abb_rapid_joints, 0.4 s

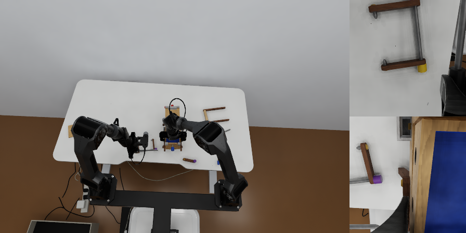R joints 47 125 -78 -1 47 43, 272 -23 123, 0 0 -100, 6 -100 0, 88. L joints -21 106 -30 -34 17 98, 208 179 98, -7 -13 -99, -99 -6 8, 14. Camera -146 -27 1200, 47 0 -89, 5 -100 2
T_ROB_R: MoveAbsJ [46.8,124.9,-78.1,-1.5,47.4,42.8], vmax, fine, tool0;
T_ROB_R: g_MoveTo 87.8;
T_ROB_L: MoveAbsJ [-21.4,105.8,-30.1,-33.9,17.2,98.3], vmax, fine, tool0;
T_ROB_L: g_MoveTo 14.3;

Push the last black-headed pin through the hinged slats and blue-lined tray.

T_ROB_R: g_MoveTo 76.7;
T_ROB_L: g_MoveTo 0.0;
